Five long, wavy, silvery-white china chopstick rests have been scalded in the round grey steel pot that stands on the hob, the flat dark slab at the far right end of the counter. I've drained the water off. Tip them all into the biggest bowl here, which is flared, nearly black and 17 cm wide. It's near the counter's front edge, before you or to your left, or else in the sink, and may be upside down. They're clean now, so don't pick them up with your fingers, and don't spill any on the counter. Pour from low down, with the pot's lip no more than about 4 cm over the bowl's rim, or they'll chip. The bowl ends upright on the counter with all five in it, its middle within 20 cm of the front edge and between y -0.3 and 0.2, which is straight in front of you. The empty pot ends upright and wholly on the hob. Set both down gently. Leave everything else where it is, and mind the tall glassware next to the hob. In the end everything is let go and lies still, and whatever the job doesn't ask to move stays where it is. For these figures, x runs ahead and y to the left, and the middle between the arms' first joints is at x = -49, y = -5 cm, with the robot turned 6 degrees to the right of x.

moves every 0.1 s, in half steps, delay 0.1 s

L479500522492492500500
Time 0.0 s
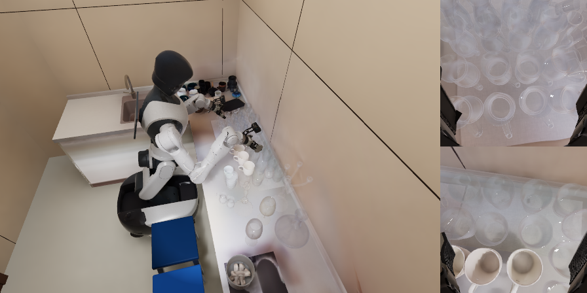C547 R567766510580550533541496409121e466785461 L519796625582557509511500401121e392794605

L458500544485484501500
L449502554484482500500
L451502555484482500500
L449504556484480500500
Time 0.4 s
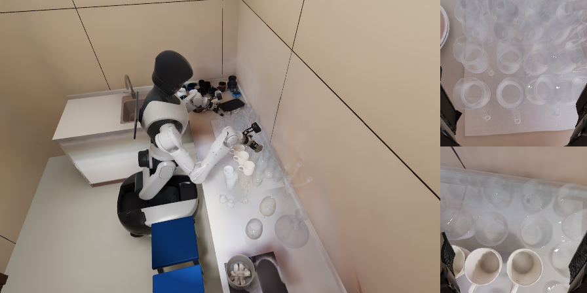C547 R567766510580550533541496409121e466785461 L511796633581558510520490403121e388794603

L449502554484482500500
L449504554482482500500
L449502556482480500500
L449502554484480500500
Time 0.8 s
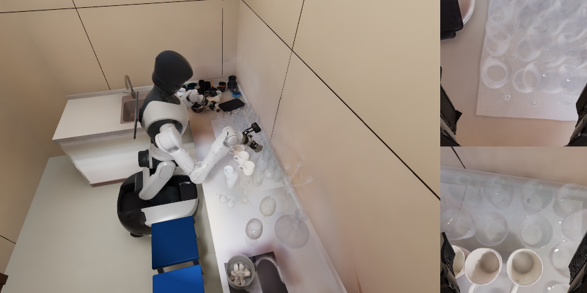C547 R567766510580550533541496409121e466785461 L501797644579559513532477408121e384793600

L449500554485482501500
L447502556484482500500e475492511
L449502554484480500500e474492517
L447506554485480503500
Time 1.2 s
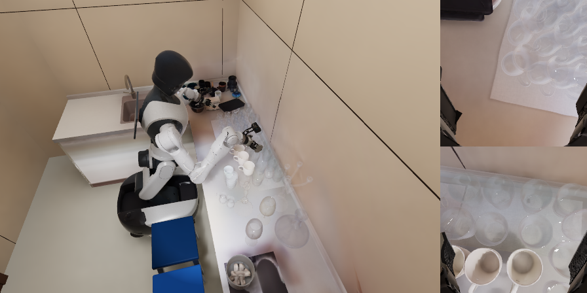C547 R567766510580550533541496409121e466785461 L491797656578561516544466417121e381792600

L446504551485480505500
L445504553485478505500
L446504551485478505491e468488524
L444504551485476505491e460482532
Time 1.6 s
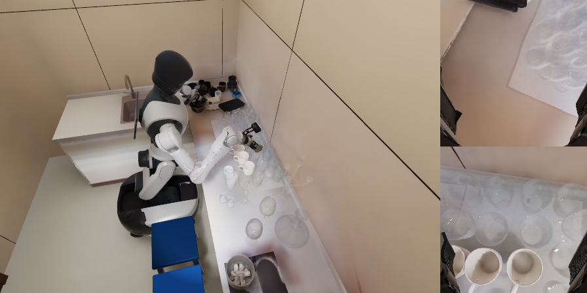C547 R567766510580550533541496409121e466785461 L480798666573565519556457429119e378791602

L449506544490480508494
L450506540490480508493
L448504542488478508493e467482528
L443506545488476510490e455474535
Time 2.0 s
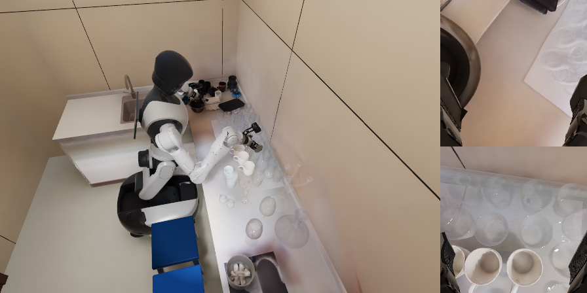C547 R567766510580550533541496409121e466785461 L469800676567570524568454443108e373789607

L441508544489476512493
L443506543487476512491
L443504543486476509494e466472533
L443504545488476510491e457464538
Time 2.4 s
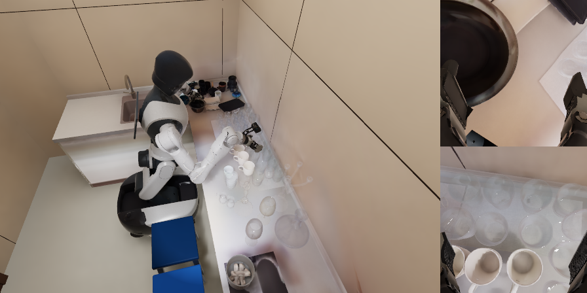C547 R567766510580550533541496409121e466785461 L457802684557577527580454462097e367785612

L439508544489476512493
L443506543488476510490
L445506543488476510493e469464536
L445506543488476510491e463456539
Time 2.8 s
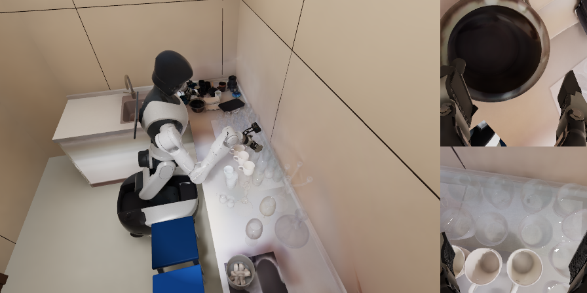C547 R567766510580550533541496409121e466785461 L444804693547584529588457481085e362779619

L447506537489480512494
L463504527492486507500
L472502523495490505491
L473502519493490505492e475464521
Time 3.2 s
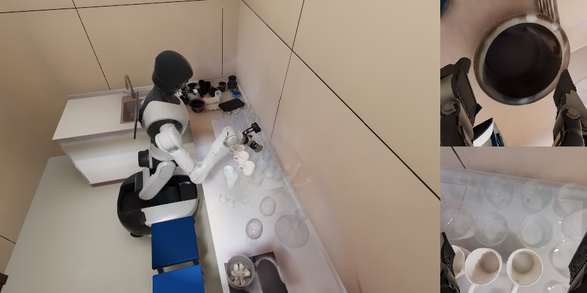C547 R567766510580550533541496409121e466785461 L435805700538588528592461496076e357773625

L475500519495490505495e472460523
L476504515497492505500
L483502511497494503500
L488500510498494502500e487478512
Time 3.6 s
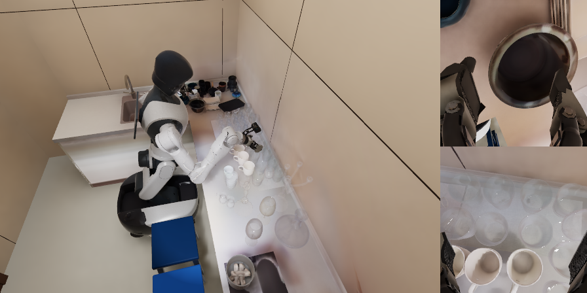C547 R567766510580550533541496409121e466785461 L430806703534590527593464503070e354768628

L488500510498494502500e485474513
L483502511497494503500
L485500511497496503500
L492500507
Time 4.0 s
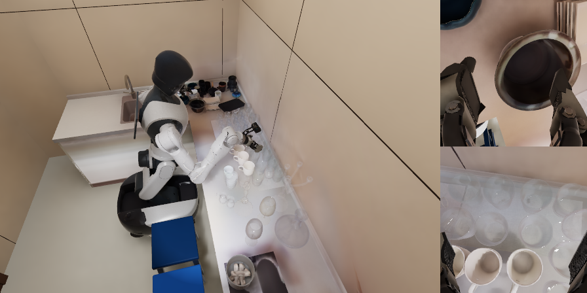C547 R567766510580550533541496409121e466785461 L428806705532591526593465508070e352765630

L497500503
Le493490503
Le493490503
hold
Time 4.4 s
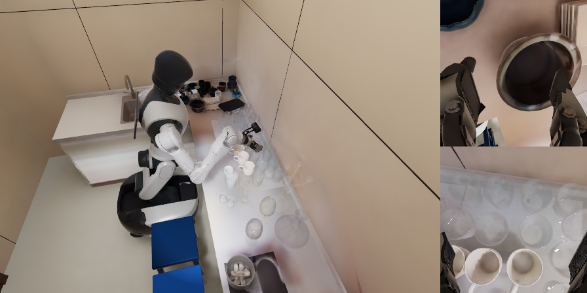C547 R567766510580550533541496409121e466785461 L427806705531591526594466508070e351763630

hold
hold
hold
L495516474488504497482
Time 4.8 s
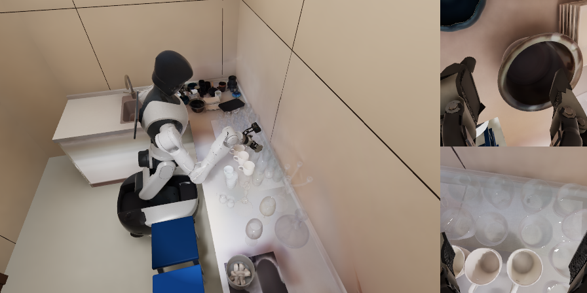C547 R567766510580550533541496409121e466785461 L427806705531591526594466508070e351763630

L491532449478508497482
L487536446476508499489
L495544450478508499488e484482497
L498552454480508500489e485480501
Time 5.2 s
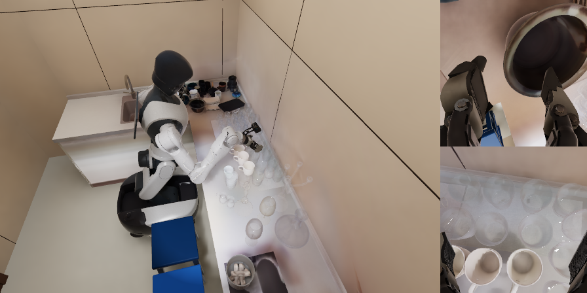C547 R567766510580550533541496409121e466785461 L427812696534593512593465508050e350763629

L494538470489506504493
L505534489
L513538497498502500500
L513538495
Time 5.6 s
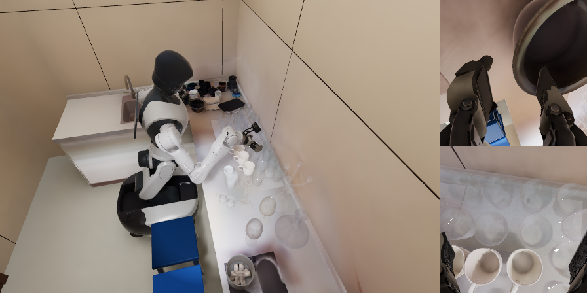C547 R567766510580550533541496409121e466785461 L427820691534594504594466507042e349761629

L507522495e499494506
L507518497e498490508
L504520499
L505520497
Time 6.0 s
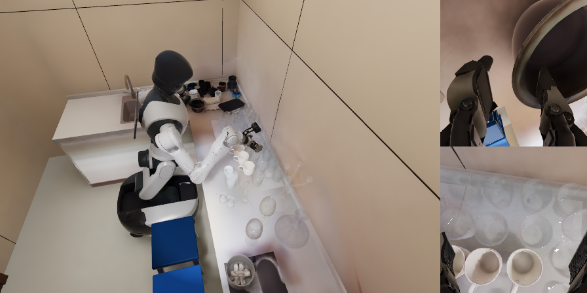C547 R567766510580550533541496409121e466785461 L429825691534594504593465508042e349762630

L507516497
L506516499
L507514497
L507514497
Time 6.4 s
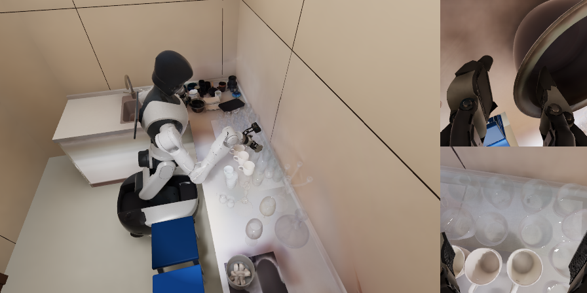C547 R567766510580550533541496409121e466785461 L430828691534594503594465507042e350763630

L506512499
L502508498500500500460
L500504498500500500460
L500502498500500500472
